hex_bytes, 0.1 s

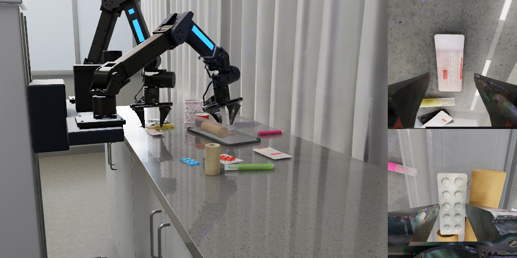R 122 267 1371, 16 99 7, -87 17 -46, 43. L -159 276 1401, -1 100 0, -88 -1 -47, 67. Camera 311, 0 20 98, 100 0 0

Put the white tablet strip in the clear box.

7FC802826800800800ADE8008008008008008002FC
